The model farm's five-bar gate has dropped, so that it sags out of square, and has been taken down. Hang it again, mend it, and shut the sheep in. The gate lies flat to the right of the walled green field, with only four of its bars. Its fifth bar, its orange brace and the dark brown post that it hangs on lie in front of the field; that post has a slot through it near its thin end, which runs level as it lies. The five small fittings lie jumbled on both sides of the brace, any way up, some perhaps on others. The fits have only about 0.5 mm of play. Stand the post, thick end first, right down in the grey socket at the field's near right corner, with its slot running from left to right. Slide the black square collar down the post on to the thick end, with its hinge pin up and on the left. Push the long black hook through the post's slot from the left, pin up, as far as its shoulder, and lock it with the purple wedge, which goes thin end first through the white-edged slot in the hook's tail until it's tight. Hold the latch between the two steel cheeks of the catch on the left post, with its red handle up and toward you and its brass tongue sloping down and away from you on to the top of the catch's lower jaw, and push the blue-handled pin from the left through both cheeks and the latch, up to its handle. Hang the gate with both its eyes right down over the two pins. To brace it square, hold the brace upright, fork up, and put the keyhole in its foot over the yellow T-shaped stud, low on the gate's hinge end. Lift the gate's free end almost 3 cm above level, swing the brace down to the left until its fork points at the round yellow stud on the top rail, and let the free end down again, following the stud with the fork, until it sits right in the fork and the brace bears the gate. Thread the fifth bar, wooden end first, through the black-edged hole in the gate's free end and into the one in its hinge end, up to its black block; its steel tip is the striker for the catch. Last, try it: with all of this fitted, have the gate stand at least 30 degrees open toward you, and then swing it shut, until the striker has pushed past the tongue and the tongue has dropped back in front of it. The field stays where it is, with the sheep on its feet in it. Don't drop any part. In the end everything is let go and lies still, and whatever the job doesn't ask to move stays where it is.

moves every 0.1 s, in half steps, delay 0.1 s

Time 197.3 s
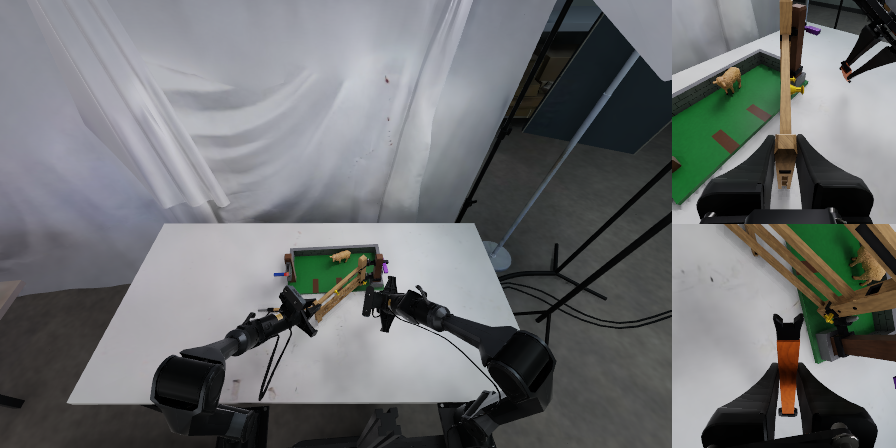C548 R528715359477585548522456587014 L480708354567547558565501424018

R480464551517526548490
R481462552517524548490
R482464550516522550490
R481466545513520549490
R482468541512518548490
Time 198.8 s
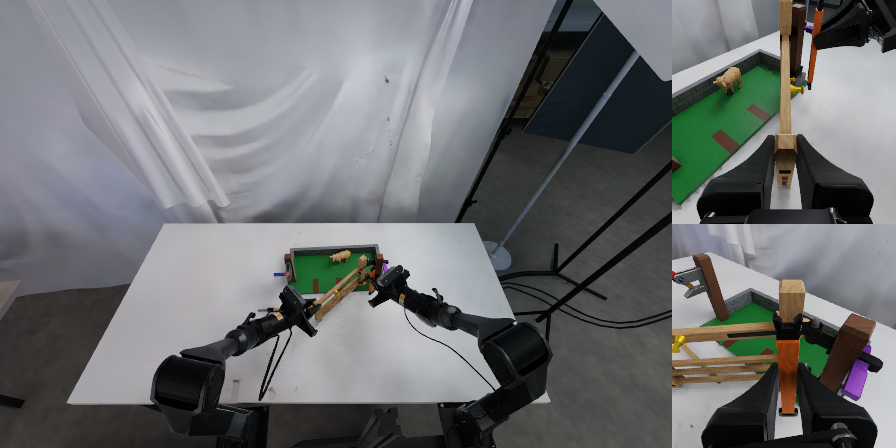C548 R524705375444545570576494565014 L480708354567547558565501424018

R479476525508500506490
R482474523508500506490
R486476517507498505490
R487474516507500505490
R488474513507498505490
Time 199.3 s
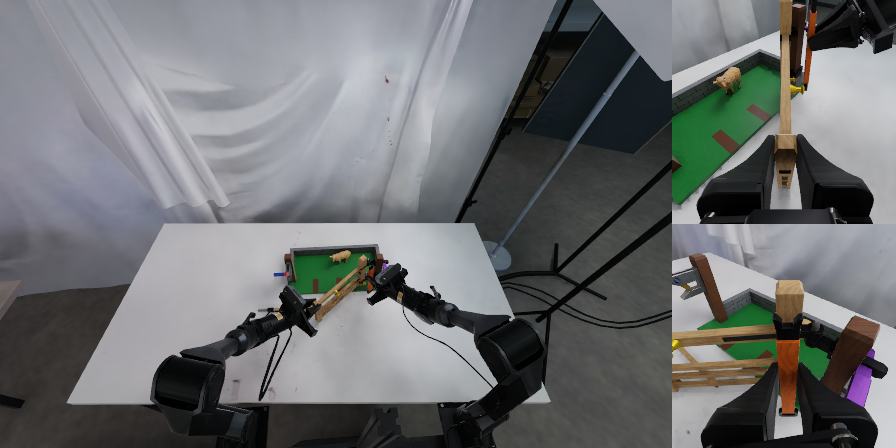C548 R523705377444544570576495565015 L480708354567547558565501424018

R488476513507498505490
R488478513507498505490
R489482509505498503490
R493488504
R496494501
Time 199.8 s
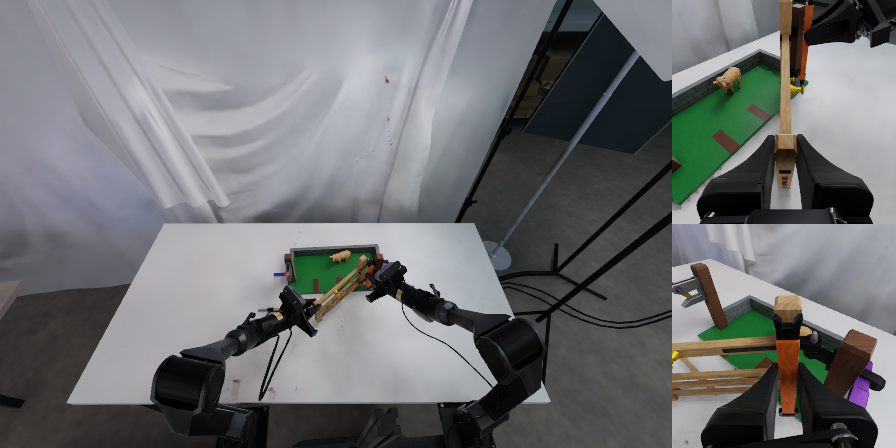C548 R522703378443542570576495565015 L480708354567547558565501424018

R498496501
hold
hold
hold
hold
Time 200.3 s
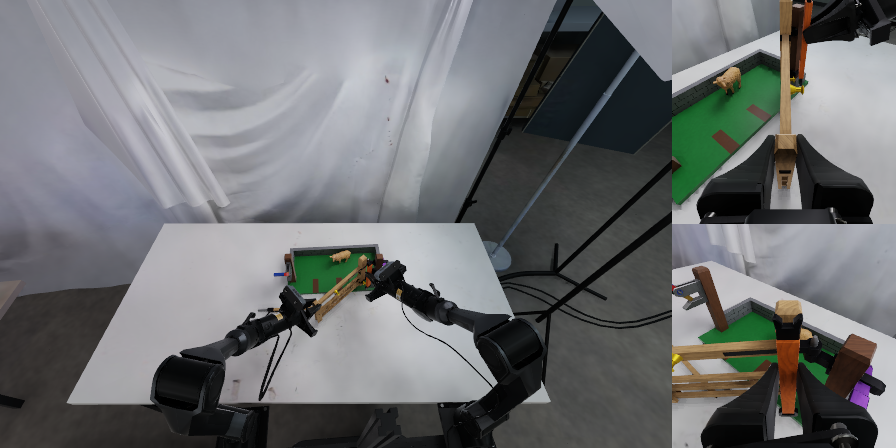C548 R522702379442541571576495565015 L480708354567547558565501424018

R497500503503500500490
R497498505503498500490
R495498510
R493498511
R492500509
R494502508
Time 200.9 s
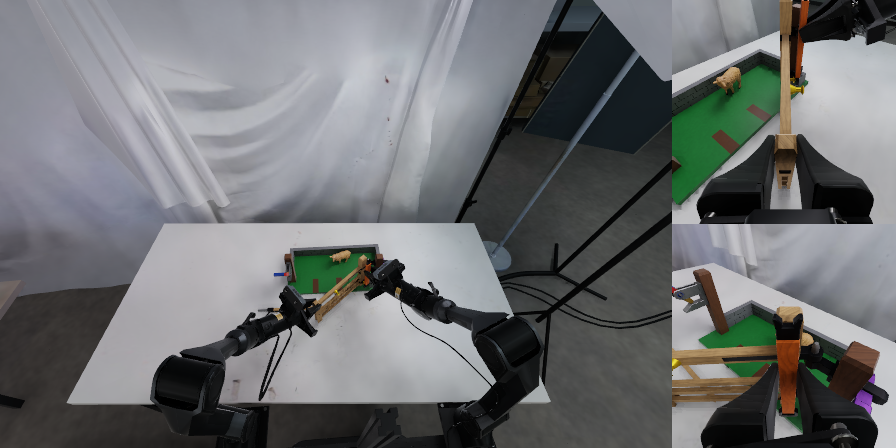C548 R521702380441540571575494566015 L480708354567547558565501424018

R494504508
R493502511
R490502513
R490502513
R492502509
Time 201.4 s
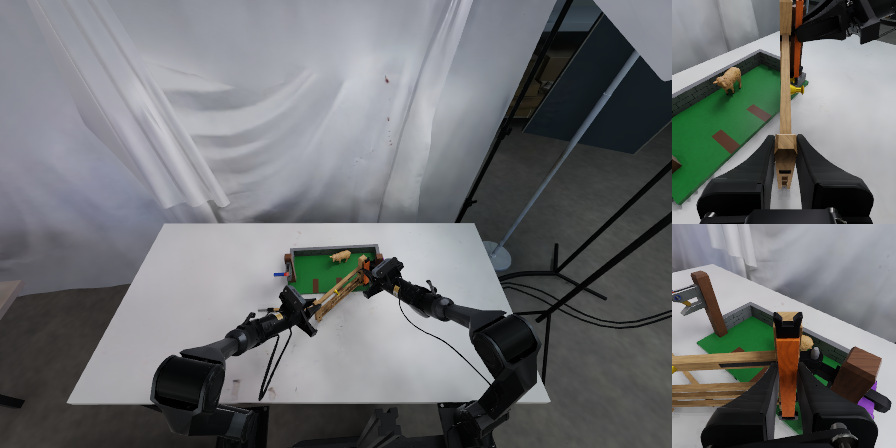C548 R520702382442540571575495565015 L480708354567546558565501424018

R495504507
R498502504
R497502503
R497502503
R498504501
R498504501
R498504501
R502502499501500502490
R505502496503500503490
R505500493504500505490
R508500491505500506490
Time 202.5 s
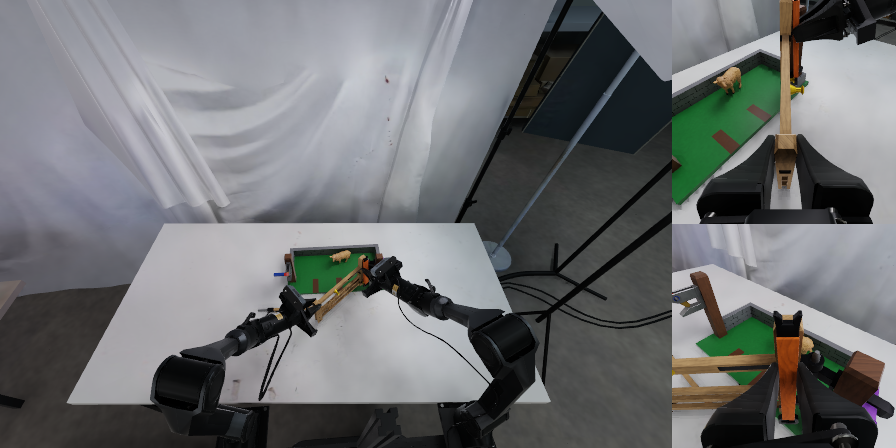C548 R519702382441540571575494566015 L480708354567546558565500424018

R509500489505500509490
R509500489505500509490
R508500488504500507490
R508500488504502507490
R508500491502502506490
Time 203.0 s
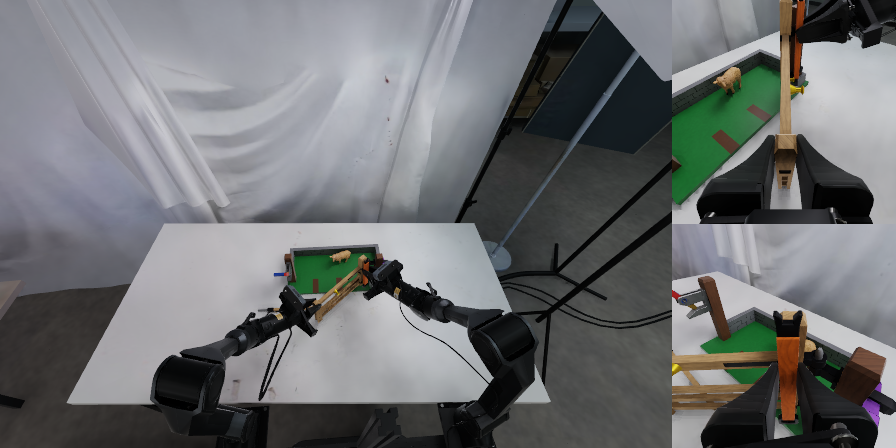C548 R519702380439535571574495567015 L480708354567546558565500424018

R508500494
R506500495
R506500495
R506500495
R505500496
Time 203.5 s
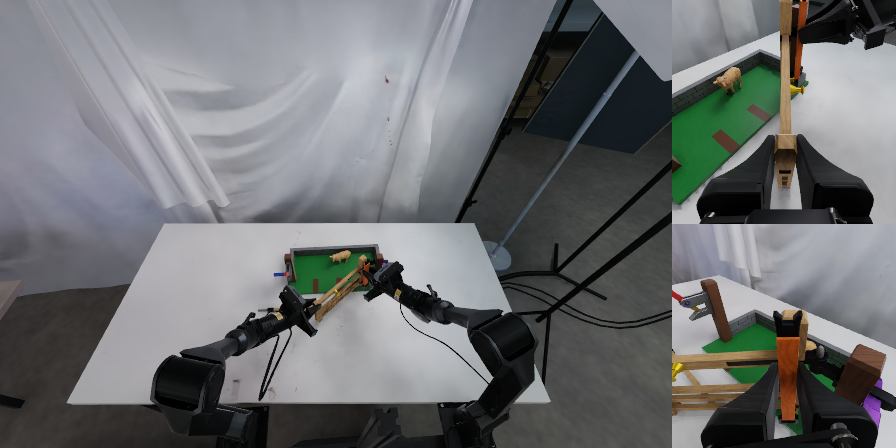C548 R519702380438533571575496567015 L480708354567546558565500424018

R506500498
R504500499
hold
hold
hold
hold
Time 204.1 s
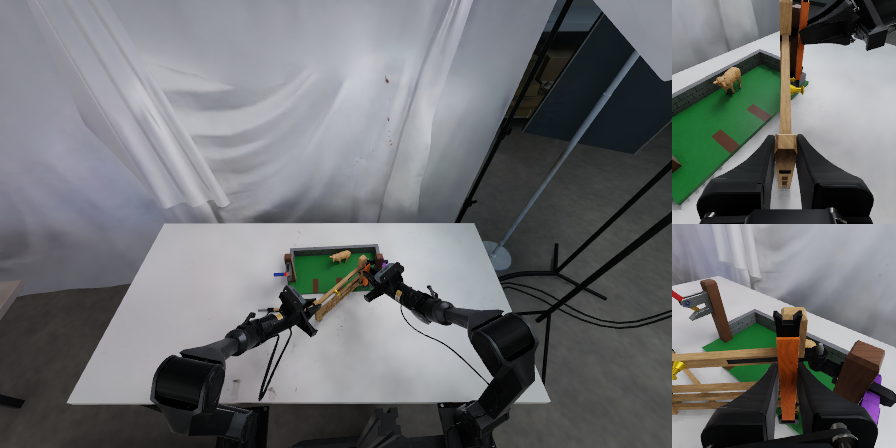C548 R520702379438533572575496566015 L480708354567546558565500424018

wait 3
R501502502
R501504504
R501504504
hold
hold
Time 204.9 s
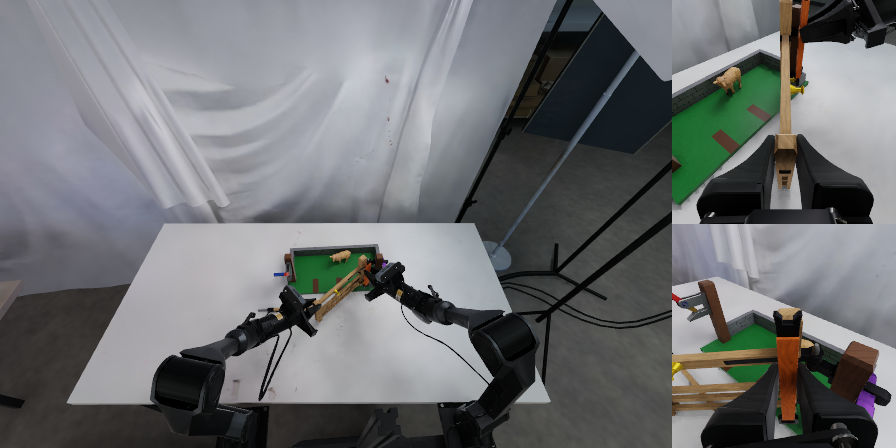C548 R521702380439533572575496566015 L480708354567546558565500424018

hold
hold
hold
hold
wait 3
R498496501
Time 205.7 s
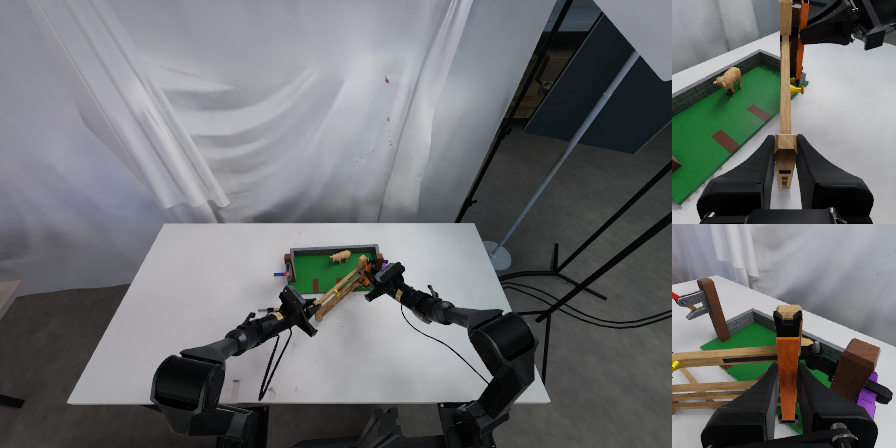C548 R520702380439533572575496566015 L480708354567546558565500424018

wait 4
R500498500
R498496501
R497496503
R498496504
R497500503
R495500504
R497500505
R497500503
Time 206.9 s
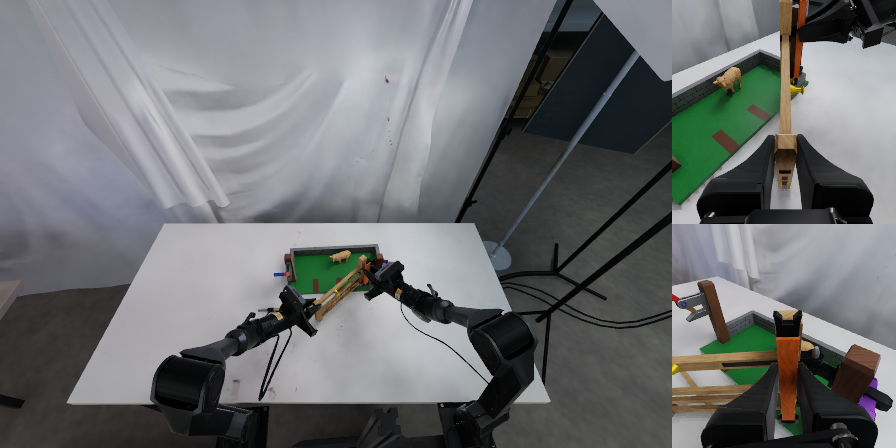C548 R520702381439533572575496566015 L480708354567546558565500424018

hold
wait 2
R497500503
R497500505
R495500507
R495500507
